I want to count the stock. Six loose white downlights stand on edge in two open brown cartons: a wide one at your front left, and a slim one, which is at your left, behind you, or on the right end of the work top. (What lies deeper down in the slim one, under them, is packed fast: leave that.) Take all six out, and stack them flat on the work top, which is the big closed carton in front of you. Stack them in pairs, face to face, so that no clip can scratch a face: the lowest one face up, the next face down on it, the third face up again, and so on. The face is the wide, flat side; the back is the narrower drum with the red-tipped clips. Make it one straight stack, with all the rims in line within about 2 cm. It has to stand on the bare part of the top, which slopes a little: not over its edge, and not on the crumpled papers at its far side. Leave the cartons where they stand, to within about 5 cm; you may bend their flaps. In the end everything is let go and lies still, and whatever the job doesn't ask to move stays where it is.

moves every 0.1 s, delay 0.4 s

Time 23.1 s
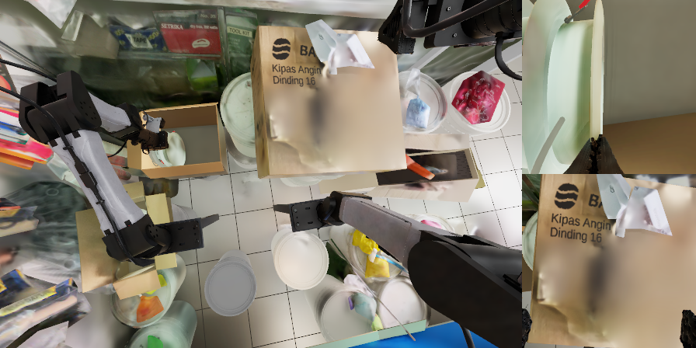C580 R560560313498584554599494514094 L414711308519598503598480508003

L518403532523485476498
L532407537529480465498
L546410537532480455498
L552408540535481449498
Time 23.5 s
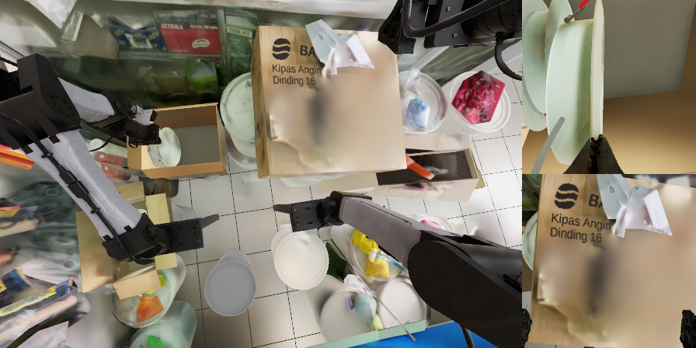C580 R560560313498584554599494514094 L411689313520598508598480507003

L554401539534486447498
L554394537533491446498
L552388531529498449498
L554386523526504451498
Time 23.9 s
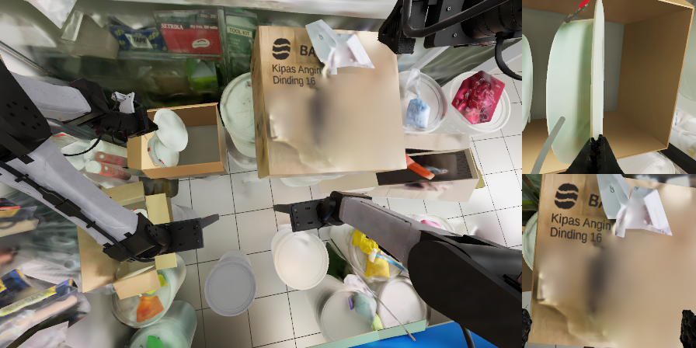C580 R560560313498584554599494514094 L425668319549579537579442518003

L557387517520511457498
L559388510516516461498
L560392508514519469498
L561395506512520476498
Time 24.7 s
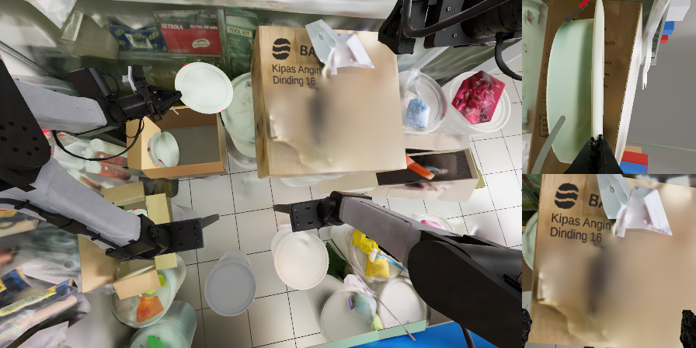C580 R560560313498584554599494514094 L459626328586520547521402504003

L582449492523519491498
L581465492522516491498
L579484493517510492498
L577492494514505492498
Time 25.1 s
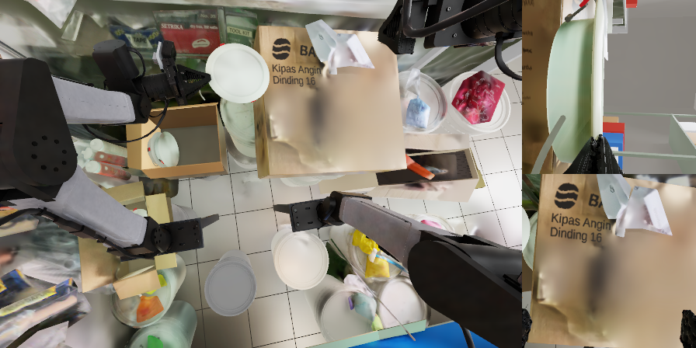C580 R560560313498584554599494514094 L483614328595509531511401495003

L568498494512502494498
L559503495509500495498
L538506501507499496498
L522507506505498496498
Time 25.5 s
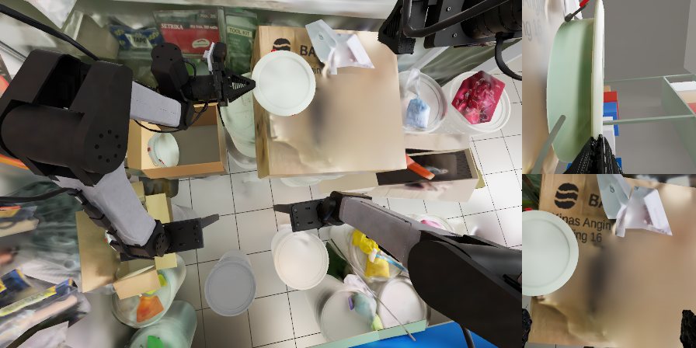C580 R560560313498584554599494514094 L514618321599503512505401488003

L509502511506498496498
L502497514507497496498
L501485513509498495498
L501478512510499495498
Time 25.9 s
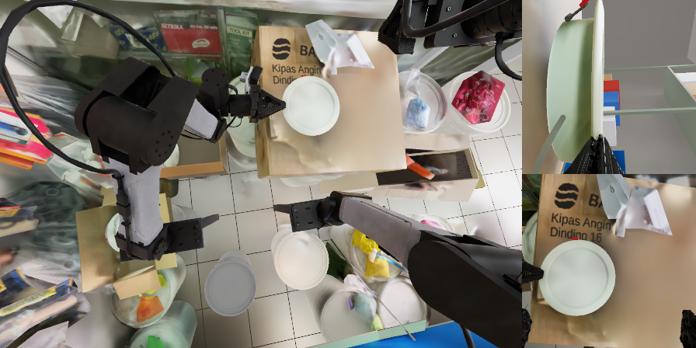C580 R560560313498584554599494514094 L527629316599506508507400493003

L501477510509499495498
L501477510509500495498
L501477510509500495498
L501477510509500495498
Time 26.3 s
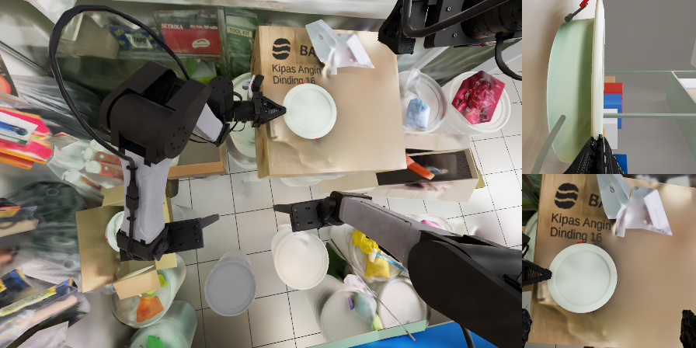C580 R560560313498584554599494514094 L527633317599507510508400495003

L500479509509499495498
L499484505507499496498
L499488503505499497498
L499492503503500498498
L499495502
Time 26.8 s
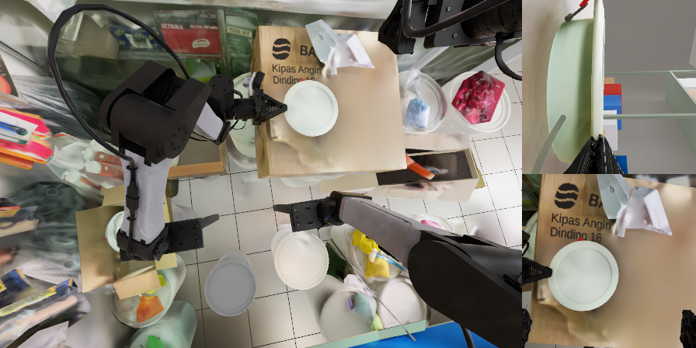C580 R560560313498584554599494514094 L528631319599505511506401492003

L499497502
hold
hold
hold
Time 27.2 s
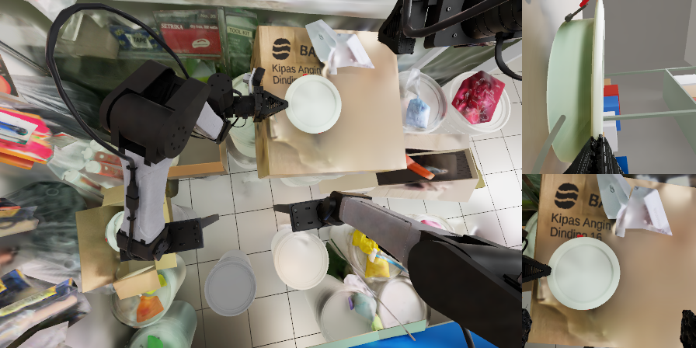C580 R560560313498584554599494514094 L528628320599502512503401487003

hold
L500505499499500501498
L500510500
L500517500497500502498
L499523501496500502498
L499524500495500503498
L498522500496500503498
L499515500497500502498
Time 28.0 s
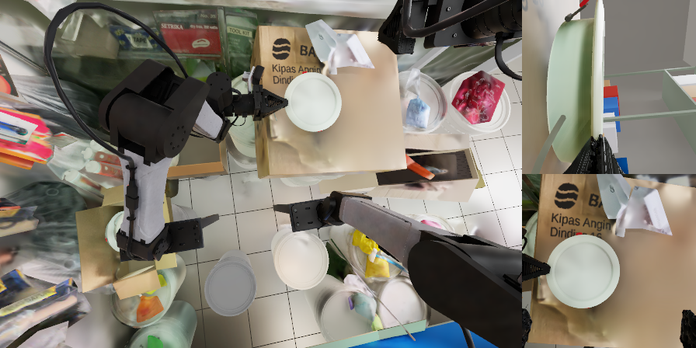C580 R560560313498584554599494514094 L528628320599501512503401487003

L499512500
L499511499
L499511498
L499510499
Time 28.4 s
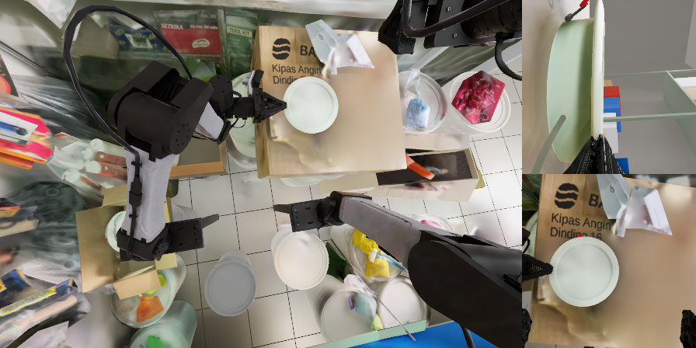C580 R560560313498584554599494514094 L528633321599503512504401490003

L499510499
L499507499
L500504499
L500504499
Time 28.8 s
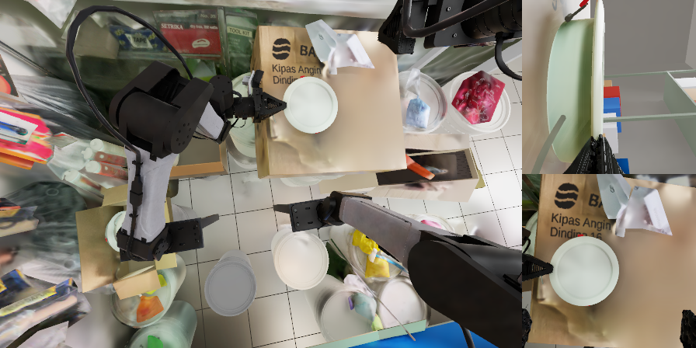C580 R560560313498584554599494514094 L528634321599503512505401491003

L500504499
L500504499
L500503499
L500503499
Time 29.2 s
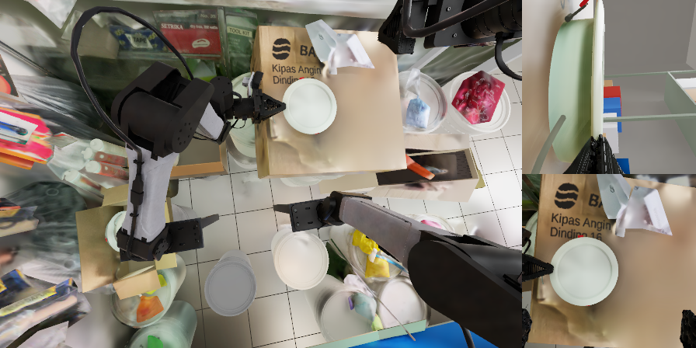C580 R560560313498584554599494514094 L528634321599504512505401491003

L500503499
L500503499
L500503499
L500503499
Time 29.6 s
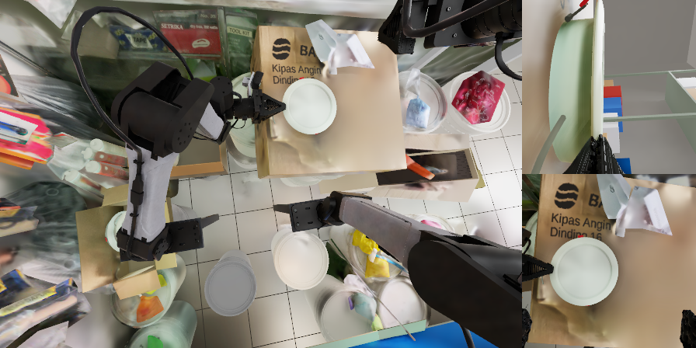C580 R560560313498584554599494514094 L528634321599504512505401490003

L500503499
L500503499
L500503499
L499503499498500500524
L499503499498500500524
L499502499499500500518
L499503500
L471507497499499504500
L443511493501499506500
L417521496501491512500
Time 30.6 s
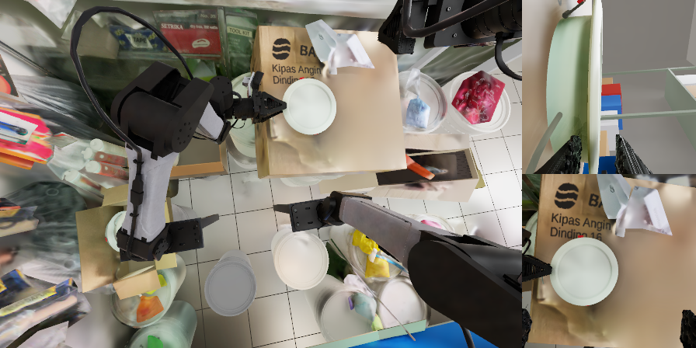C580 R560560313498584554599494514094 L527634320599503510504401489025

L408526499501486515500
L414535498501484520500
L500500500500500500500
L500500500500500500500
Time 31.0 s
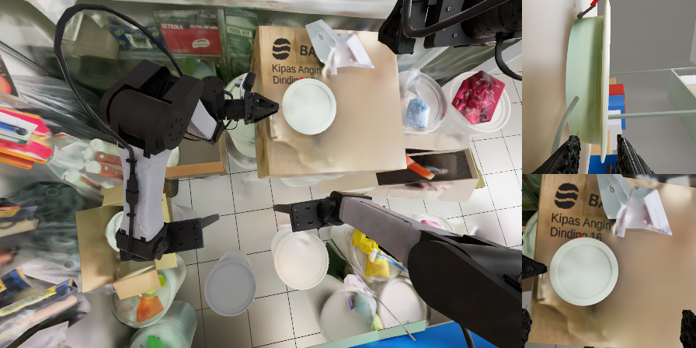C580 R560560313498584554599494514094 L513637321599508515509401490026

L529484505506506495500
L524487493507506497500
L507489498507502498500
L500489503507500498500
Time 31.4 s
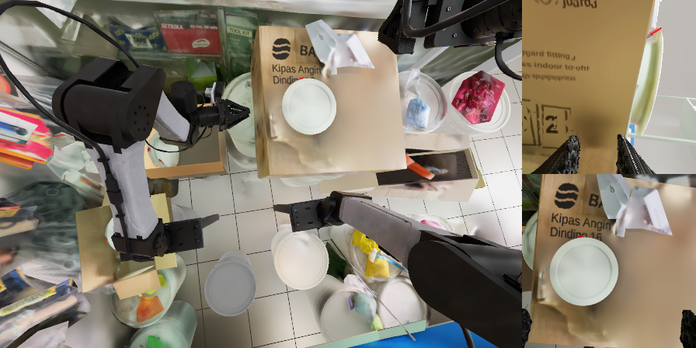C580 R560560313498584554599494514094 L505645322597516521516401503026

L500489503508500498500
L500489503508500498500
L500489503507500498500
L500491502506500498500
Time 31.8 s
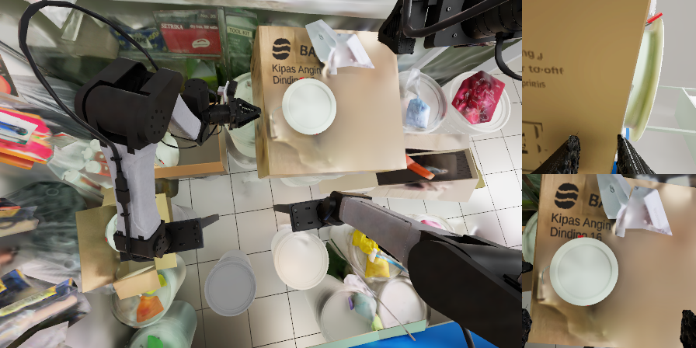C580 R560560313498584554599494514094 L509645320597516517515401503026

L500493501505500499500
L500495501503500499500
L500498500
hold
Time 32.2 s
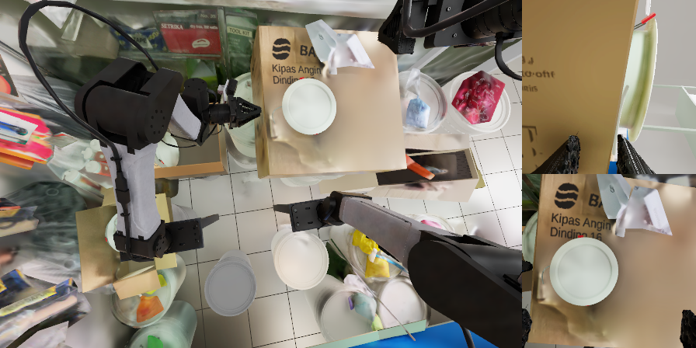C580 R560560313498584554599494514094 L509643321598513518514401498026

hold
hold
hold
L491504495499501501500
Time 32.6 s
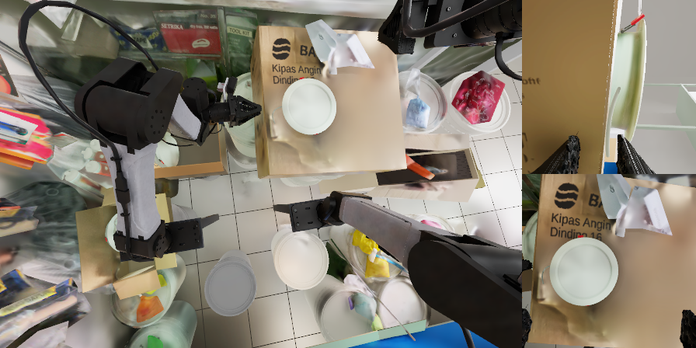C580 R560560313498584554599494514094 L509642321598512518513401495026

L483507492500502503500
L462517492501498508500
L447524493501493513500
L434531494502488519500
L429534496503486523500
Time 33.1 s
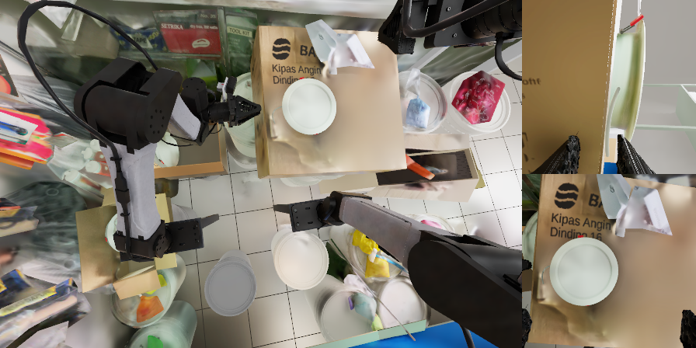C580 R560560313498584554599494514094 L506644321597513519514401496026

L428542495502487528500
L427548491499488532500
L426550485496491535500
L425549480494494536500
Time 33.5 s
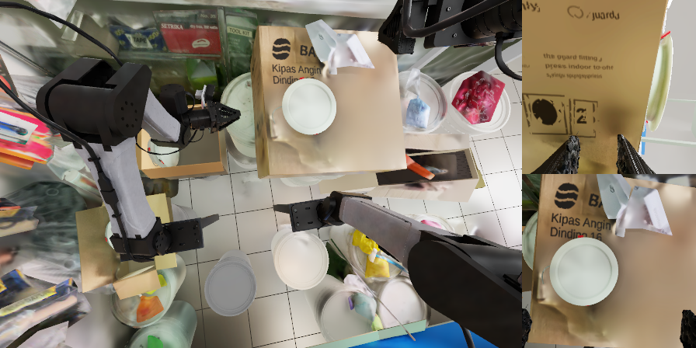C580 R560560313498584554599494514094 L484653321590528534530405500026

L424545477492497537500
L422541478491500538500
L419535480490504538500
L417531480489506538500
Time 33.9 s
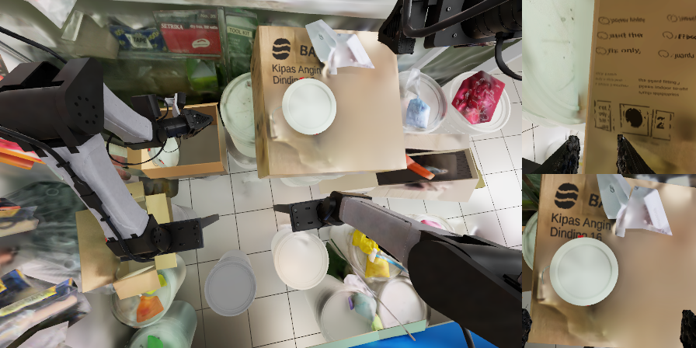C580 R560560313498584554599494514094 L459668318571554545557418509026

L416529475485509538500
L418530469481511537500
L425531468478513532500
L432534468477513528500
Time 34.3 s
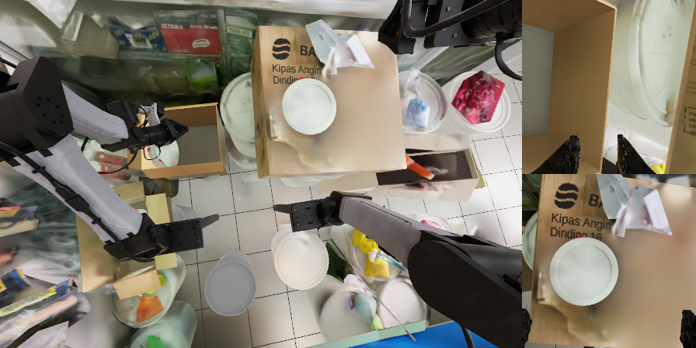C580 R560560313498584554599494514094 L432678316545578544582444516026

L454539473478512518500
L474541478480510510500
L494539482483509504500
L505535484486508500500
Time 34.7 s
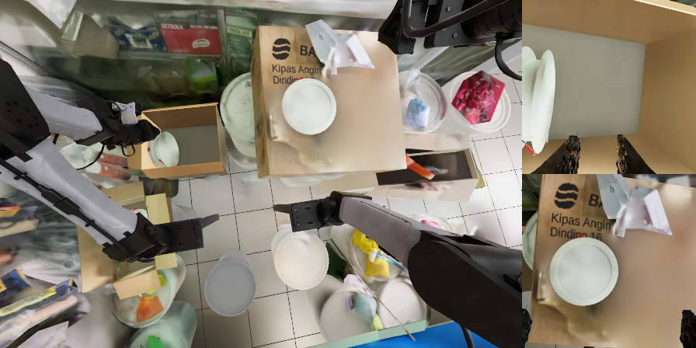C580 R560560313498584554599494514094 L406685314518592534596476516026

L509523484488506499500
L509513486490505498500
L508505487492504498500
L508503488492504498500
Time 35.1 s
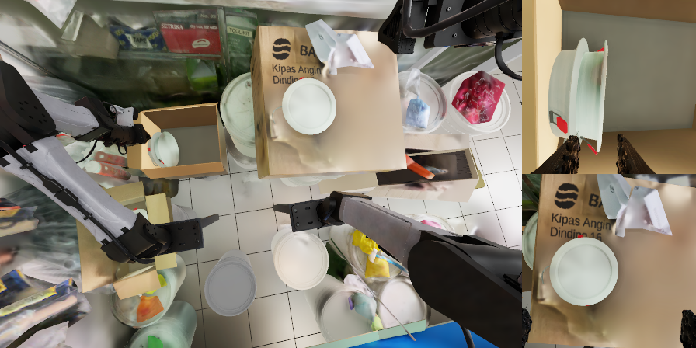C580 R560560313498584554599494514094 L400696313513596524598484513026

L509504488492504498500
L509504488492504498500
L508504489493503498500
L509504489494502498500
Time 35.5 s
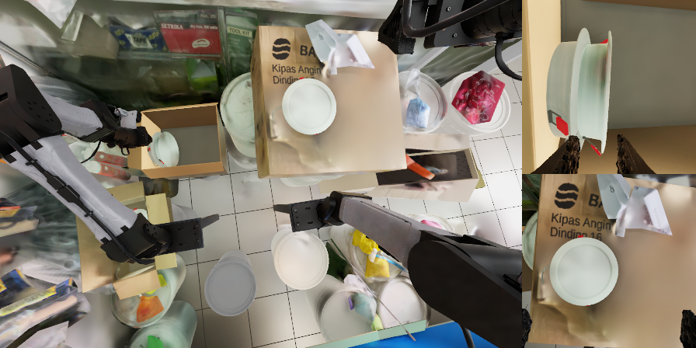C580 R560560313498584554599494514094 L400697313513596523598484512026

L508503490495502498500
L505502494497501499500
L502501497
hold
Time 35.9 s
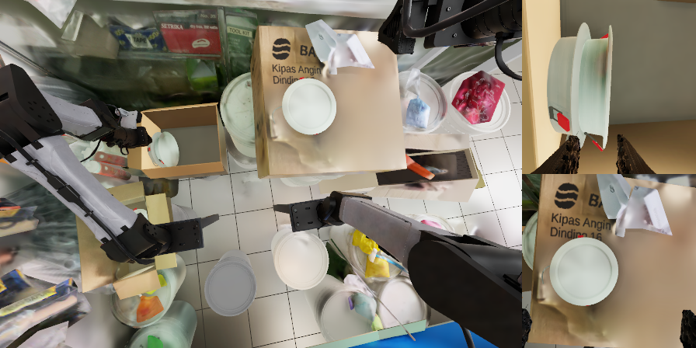C580 R560560313498584554599494514094 L401698311514597519598484511026

hold
hold
hold
L501504502
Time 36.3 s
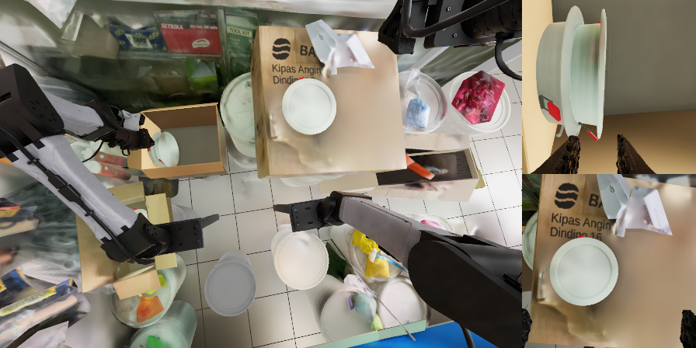C580 R560560313498584554599494514094 L402698309515598515598483510026

L502509502500500499500
L503518503499501499500
L503524506499501499500
L503524506
L503521505499501499500
L502517506
L500516508
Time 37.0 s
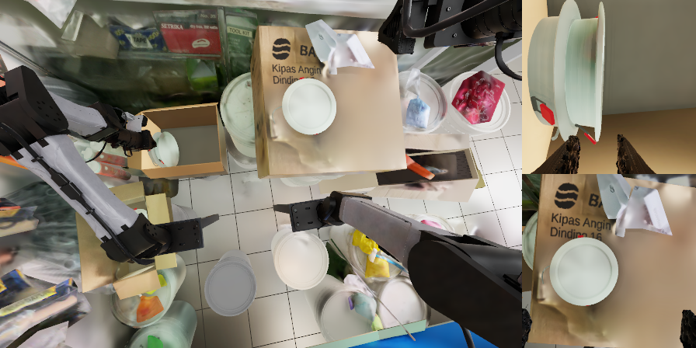C580 R560560313498584554599494514094 L403703309516598513598482510026

L501514506501501500500
L501513505
L500508505
L498503506
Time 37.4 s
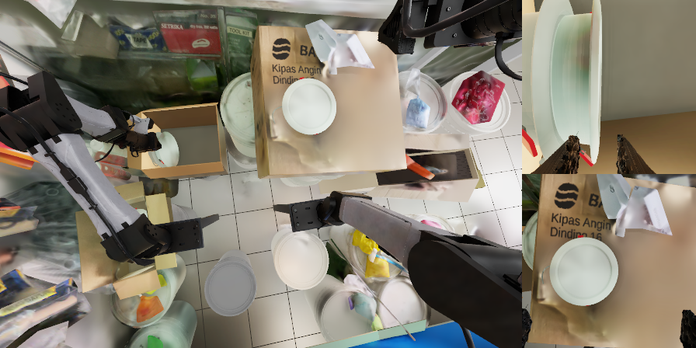C580 R560560313498584554599494514094 L405710310518598511598482509026

L497499506
L497499507
L498499506
L497499506
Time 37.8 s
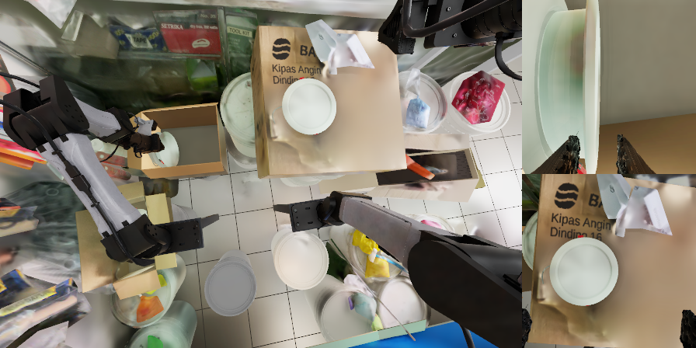C580 R560560313498584554599494514094 L405714310518598510598481508026

L498499505
L498499505
L498500504
L498500504
L499500503
L500500502
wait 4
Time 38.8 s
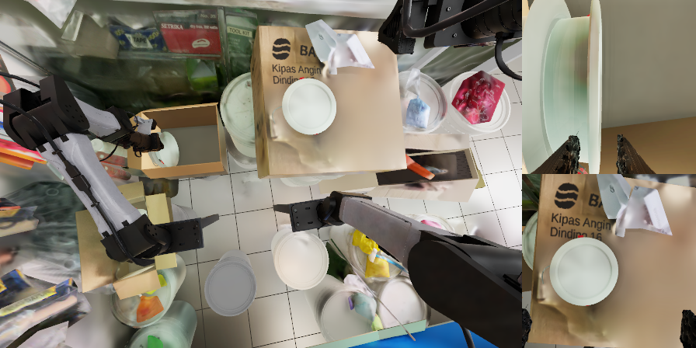C580 R560560313498584554599494514094 L405714311517598511598482508026

L501500499499500499474
L501500499499500499474
L502500500499500499490
hold
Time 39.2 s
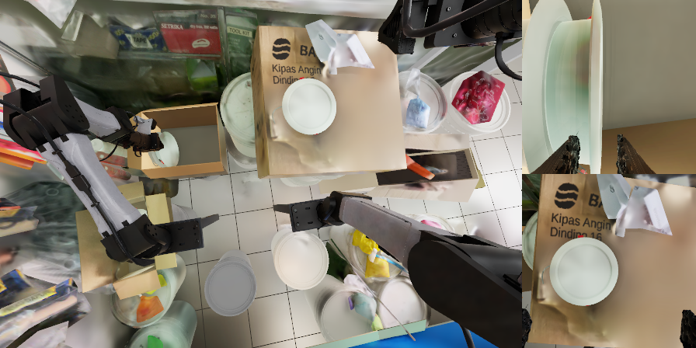C580 R560560313498584554599494514094 L405714311517598512598482508026

L502494497
L503489494497500498500
L502471492496500497498
L501454489495500497498
